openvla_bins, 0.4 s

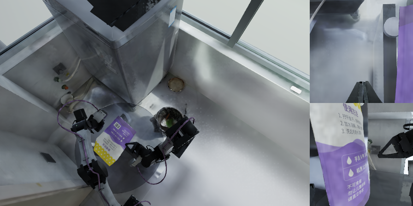R -151 273 996, -87 -24 43, -26 -51 -82, 90. L -347 119 1075, 28 -8 96, 78 59 -18, 0. Camera 1116, 0 -39 -92

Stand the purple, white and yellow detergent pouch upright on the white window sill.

128 128 128 129 127 129 255 128 127 127 128 129 127 0
